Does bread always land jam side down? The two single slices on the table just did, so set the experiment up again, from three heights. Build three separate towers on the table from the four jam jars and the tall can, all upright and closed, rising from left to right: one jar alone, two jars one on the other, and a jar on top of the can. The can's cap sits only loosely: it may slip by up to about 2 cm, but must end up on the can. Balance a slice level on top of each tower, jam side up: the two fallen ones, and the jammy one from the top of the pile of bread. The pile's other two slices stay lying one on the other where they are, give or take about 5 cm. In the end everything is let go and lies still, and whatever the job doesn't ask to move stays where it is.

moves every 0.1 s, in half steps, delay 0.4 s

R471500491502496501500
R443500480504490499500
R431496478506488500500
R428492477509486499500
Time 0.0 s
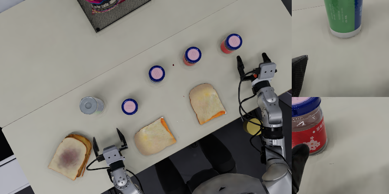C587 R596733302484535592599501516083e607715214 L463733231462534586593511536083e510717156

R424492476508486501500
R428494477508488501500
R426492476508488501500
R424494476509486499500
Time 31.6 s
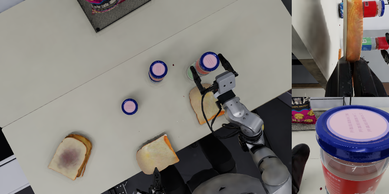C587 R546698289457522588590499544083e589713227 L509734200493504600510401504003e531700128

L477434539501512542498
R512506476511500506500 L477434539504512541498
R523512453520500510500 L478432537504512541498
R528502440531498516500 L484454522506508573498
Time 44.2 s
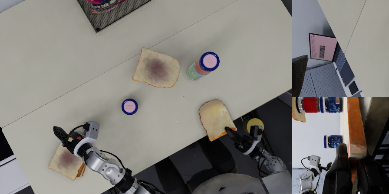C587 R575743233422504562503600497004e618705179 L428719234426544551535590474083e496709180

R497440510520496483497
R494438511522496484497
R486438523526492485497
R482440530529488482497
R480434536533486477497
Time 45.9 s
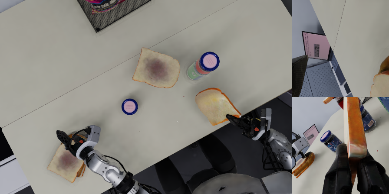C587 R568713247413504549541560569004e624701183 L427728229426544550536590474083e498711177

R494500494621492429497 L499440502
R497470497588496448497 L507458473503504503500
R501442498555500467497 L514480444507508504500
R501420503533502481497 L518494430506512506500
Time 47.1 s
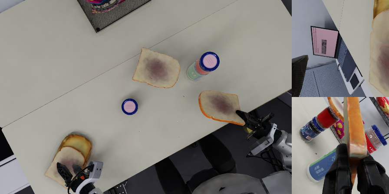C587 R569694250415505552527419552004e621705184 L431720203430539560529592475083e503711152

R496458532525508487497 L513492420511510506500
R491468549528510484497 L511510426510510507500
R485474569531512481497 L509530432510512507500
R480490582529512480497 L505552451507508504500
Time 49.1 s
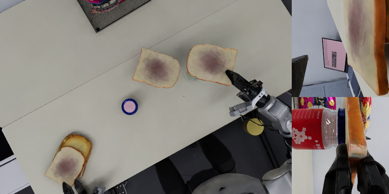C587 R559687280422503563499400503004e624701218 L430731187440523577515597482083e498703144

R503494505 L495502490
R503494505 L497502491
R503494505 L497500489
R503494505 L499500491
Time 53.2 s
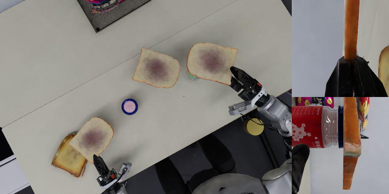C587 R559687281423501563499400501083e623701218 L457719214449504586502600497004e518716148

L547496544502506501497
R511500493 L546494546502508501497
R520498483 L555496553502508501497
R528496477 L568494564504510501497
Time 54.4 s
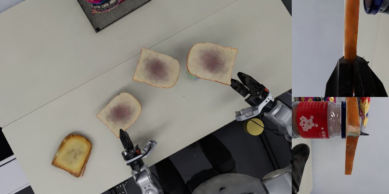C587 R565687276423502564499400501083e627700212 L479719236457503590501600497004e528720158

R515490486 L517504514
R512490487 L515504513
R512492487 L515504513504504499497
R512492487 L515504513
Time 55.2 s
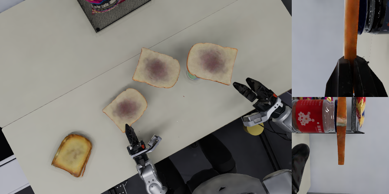C587 R569685272423501563499400500083e630698207 L482723239459503591500600497004e530721160

L515496511
L515496511
L515496511
L512496510
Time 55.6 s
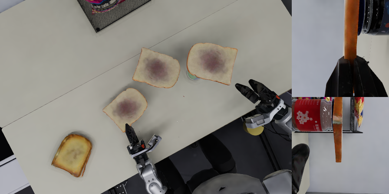C587 R571684272423500563499400500083e630697206 L482723239459502591500600498004e530721160

L506496506
L503496503
hold
hold
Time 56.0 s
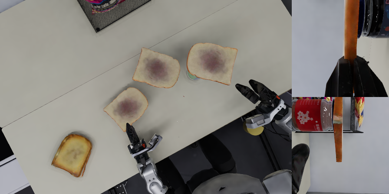C587 R571684271423501563499400500083e630697205 L483723240459502591501600498004e530721161

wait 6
L500500500500500500540
L500500500500500500540
L500502500500500500540
L500502500500500500540
L510500476500502500536
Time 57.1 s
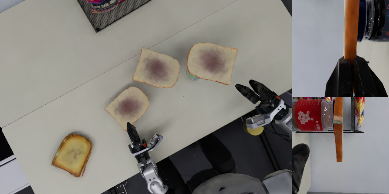C587 R571684271423501563499400501083e630697205 L484723241460501592501600499009e530721161

L518500455500504500520
L521494448502504501506
L513490464
L505488470504512501500
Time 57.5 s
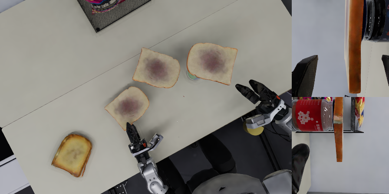C587 R571684271423501563499400501083e630697205 L484723240460502592501600498070e531720160

L501490471502520501500
L499490470501522498500
L499492477501516496500
L497496478501514496500
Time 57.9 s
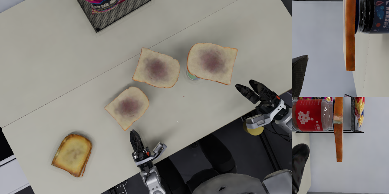C587 R571684271423501563499400501083e630697205 L488723233463502593500600498083e533719154

L494498479501514496500
L491498476501516498500
L491496476501516498500
L490496478499512497500
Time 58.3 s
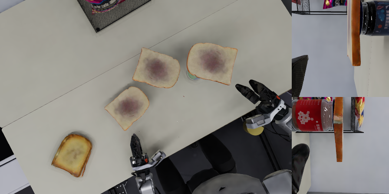C587 R571684271423501563499400501083e630697205 L488721230475501597499600499083e527717148

L490498484
L491500489
L490502491
L490502493
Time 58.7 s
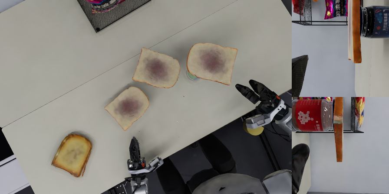C587 R571684271423501563499400501083e630697205 L488721227487501599499600499083e521715145

L490502493
L492500493
L495500496
L496500499
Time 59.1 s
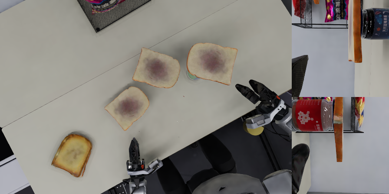C587 R571684271423501563499400501083e630697205 L488720227489501599500600499083e520714144

hold
hold
hold
hold
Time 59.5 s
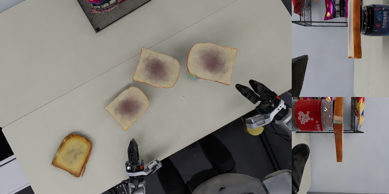C587 R571684271423501563499400501083e630697205 L487720226488502599500600498083e520714144

hold
hold
hold
hold
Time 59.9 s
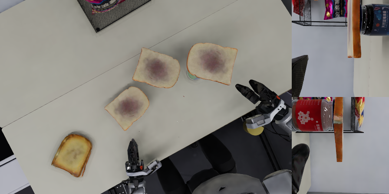C587 R571684271423501563499400501083e630697205 L487721226488502599500600498083e520714144

hold
hold
hold
hold
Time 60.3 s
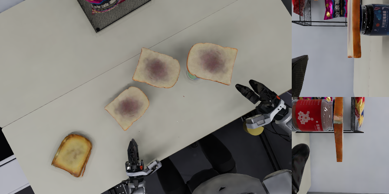C587 R571684271423501563499400501083e630697205 L487721226488502599500600498083e520714144

hold
hold
hold
hold
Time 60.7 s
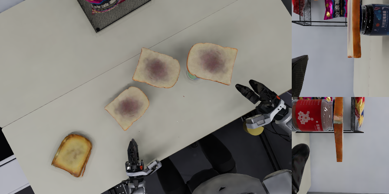C587 R571684271423501563499400501083e630697205 L487721226488502599500600498083e520714144

done
